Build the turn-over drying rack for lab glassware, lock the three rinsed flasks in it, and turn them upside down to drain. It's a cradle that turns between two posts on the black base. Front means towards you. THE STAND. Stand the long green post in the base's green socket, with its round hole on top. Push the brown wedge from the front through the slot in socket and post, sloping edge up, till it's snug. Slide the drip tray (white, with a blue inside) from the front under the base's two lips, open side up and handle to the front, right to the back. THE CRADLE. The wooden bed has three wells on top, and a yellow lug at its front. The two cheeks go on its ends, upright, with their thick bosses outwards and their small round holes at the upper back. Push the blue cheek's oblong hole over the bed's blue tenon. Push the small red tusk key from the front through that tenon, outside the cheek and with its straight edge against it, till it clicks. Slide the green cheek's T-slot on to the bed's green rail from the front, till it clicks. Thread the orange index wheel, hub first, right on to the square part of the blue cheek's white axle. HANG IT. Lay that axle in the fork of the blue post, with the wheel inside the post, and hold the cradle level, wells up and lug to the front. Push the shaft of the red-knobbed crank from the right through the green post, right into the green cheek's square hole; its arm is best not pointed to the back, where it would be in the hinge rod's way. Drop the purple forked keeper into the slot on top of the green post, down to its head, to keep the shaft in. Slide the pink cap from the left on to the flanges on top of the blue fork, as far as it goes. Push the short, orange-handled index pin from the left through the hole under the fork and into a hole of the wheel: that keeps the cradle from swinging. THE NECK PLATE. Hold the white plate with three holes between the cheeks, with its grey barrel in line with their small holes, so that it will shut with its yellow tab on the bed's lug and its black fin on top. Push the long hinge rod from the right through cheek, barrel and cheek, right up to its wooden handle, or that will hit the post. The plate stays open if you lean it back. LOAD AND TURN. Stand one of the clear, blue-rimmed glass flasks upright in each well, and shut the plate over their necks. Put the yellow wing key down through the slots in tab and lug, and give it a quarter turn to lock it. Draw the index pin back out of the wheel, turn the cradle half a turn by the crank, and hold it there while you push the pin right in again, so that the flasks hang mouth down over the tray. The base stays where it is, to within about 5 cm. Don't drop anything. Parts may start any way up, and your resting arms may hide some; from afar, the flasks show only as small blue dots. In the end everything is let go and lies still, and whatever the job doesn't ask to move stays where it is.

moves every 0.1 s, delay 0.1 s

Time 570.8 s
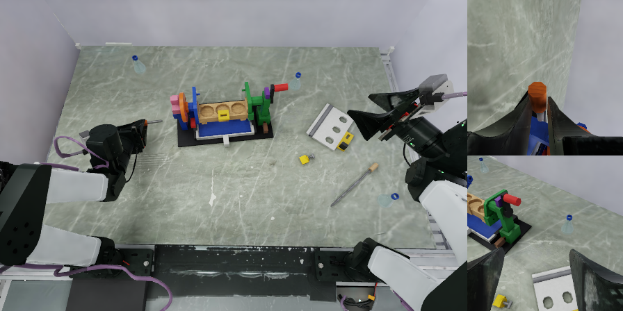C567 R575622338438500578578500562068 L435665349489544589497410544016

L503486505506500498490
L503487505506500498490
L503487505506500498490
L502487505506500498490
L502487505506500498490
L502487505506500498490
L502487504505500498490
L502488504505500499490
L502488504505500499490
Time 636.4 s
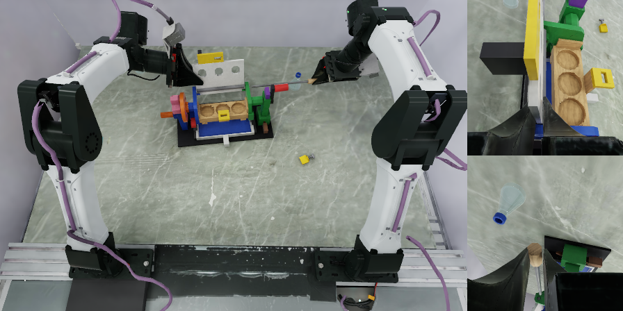C567 R565656378490597522511523403014 L482646370596526505512474404006

R500494500
R499494500
R499494500
R499494500
R499494500
R499494500
R499494500
R500495500
R500496501
R501497501
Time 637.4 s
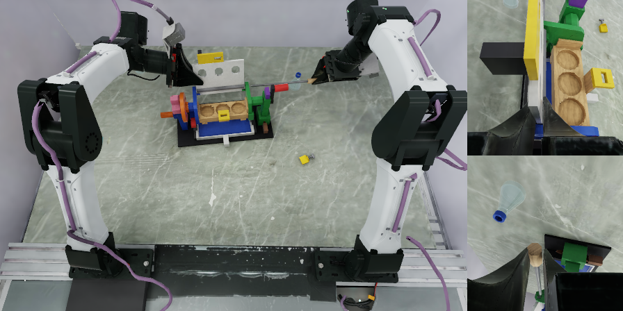C567 R565655378490597523510524403014 L482646370596526505512474404006

hold
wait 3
R498499501
R496500500
R495500500500501500490
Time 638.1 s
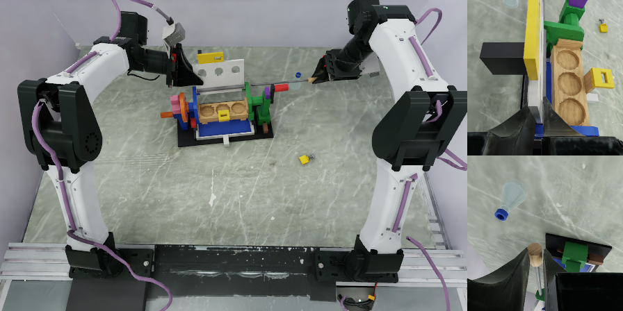C567 R564654378490597523510524403014 L482646370596526505512474404006

R494501499
R493501499
R493501499
R494502499
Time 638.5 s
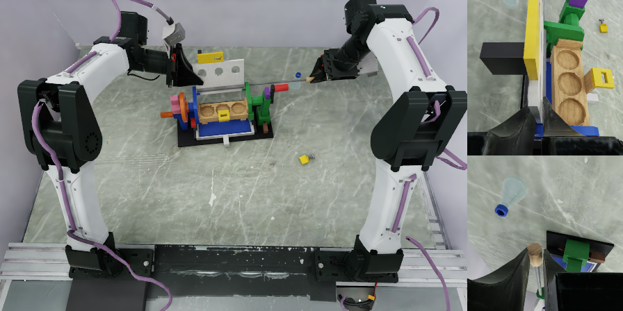C567 R563654378490597523510524404014 L482646370596526505512474404006

R494503499
R496503499
R498503499
R499503499
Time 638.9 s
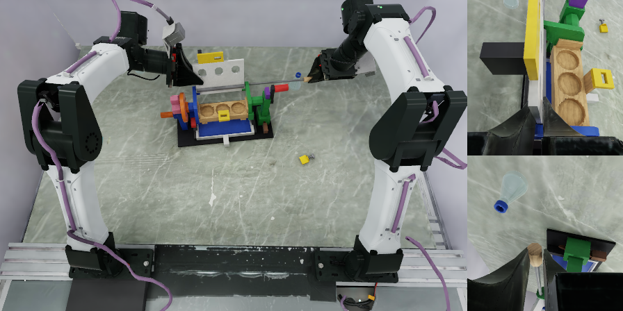C567 R561654378490597523510524404014 L482645370596526505512475404006

R500503500
R499503500
R499503499
R499504499
R499504499
R500504500
R500504499
R499504499
R499504500
R499504499
R499504500
R499504500
R499504499
R500504499
R500504500
R500504500
R499504499
R499504500
R500504499
R499504499
R499504499
R499504499
R497504499
R495504499
R493504499
R492504499
R492504499
R493504499
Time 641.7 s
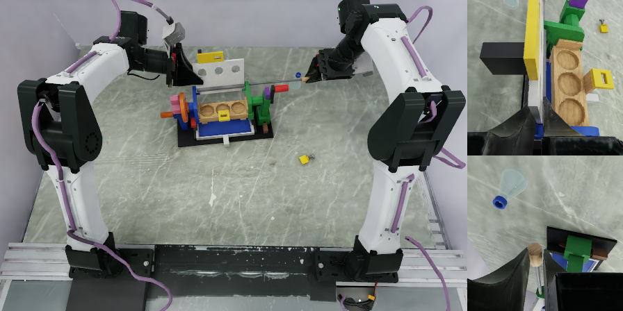C567 R559653378490597524510524404014 L482645370596526505512475404006

R493504500499500500490
R493503500
R494503500
R495503500
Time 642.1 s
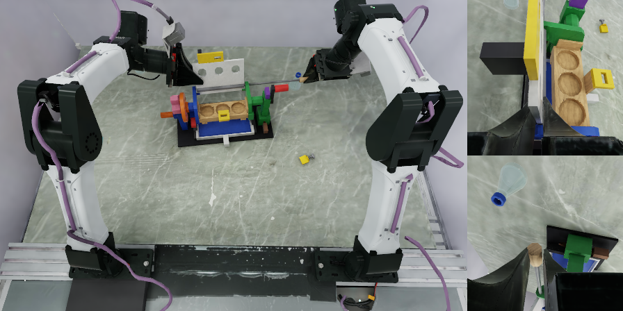C567 R558653378491597523510524404014 L482645370596526505512475404006

R497503500
R498503500
R498503500
R498503500
R498503501
R498503500
R498503500
R498503501
R498503501
R498503501
R498503500
R498504501
R498504501
R498504501
R498503500
R498503501
R499504501
R499504501
R499504501
R499504501
R499504501
R499504501
R499504501
R495503500
R491503500
R487503500
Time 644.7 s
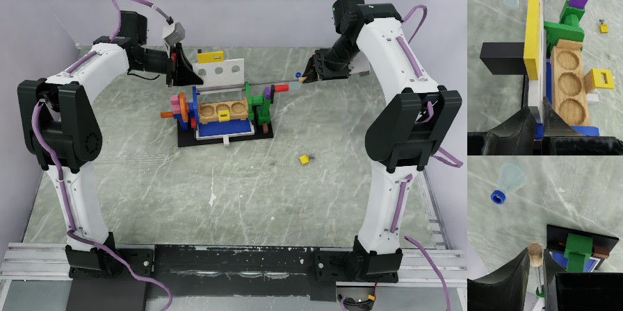C567 R557653378491597523510524403014 L482645370597526505512475404006

R484503499
R483504499
R483505499498499501490
R483505499
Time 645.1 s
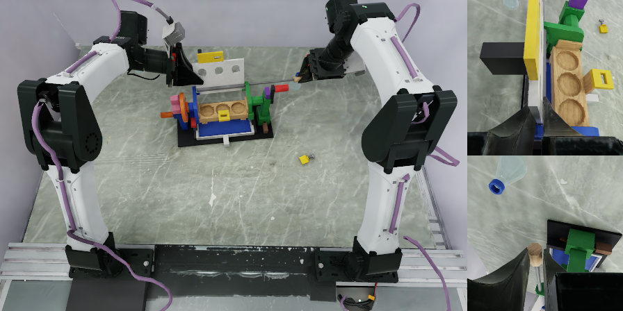C567 R553653377492597524511525404014 L482645370597525505512475404006

R483506500
R486510500498500502490
R484512500497500503490
R482512499497500503490 L499502500
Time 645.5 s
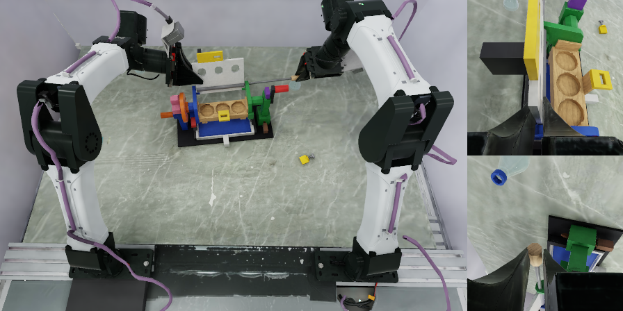C567 R552651377493597525512525404014 L482645370597525505511475404006

R480512499497499503490 L499502500
R478513499497499503490 L499502500
R476513499497499503490 L500502500
R475513498497499503490
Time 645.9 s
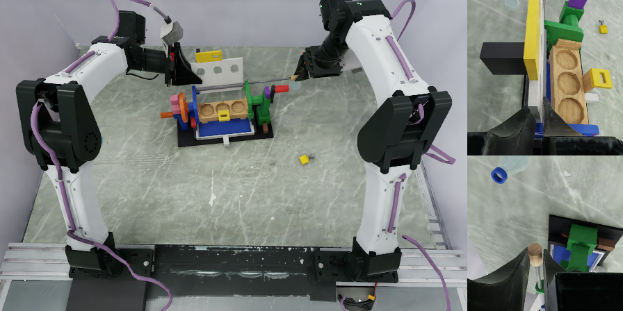C567 R551651377493597525511525404014 L481645371597525506512475404006

R476513498497499503490
R476513498497499504490
R476513498497499504490 L501502500
R476513498497498505490
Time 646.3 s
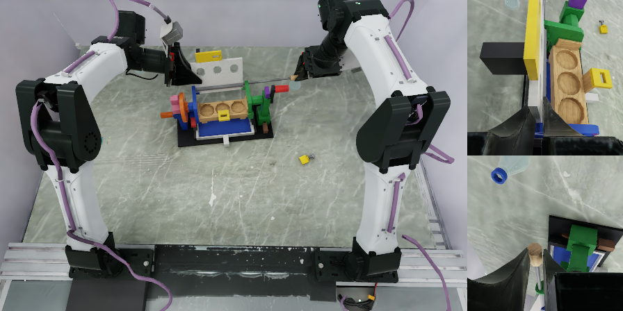C567 R551651377495597525511525404013 L481645371597525506512475404006

R476513498497498505490
R476513498497498505490
R476513498497498505490
R476513499497498505490
R476513498497498505490
R476513498497498505490
R476513498497498505490
R476513498497498505490
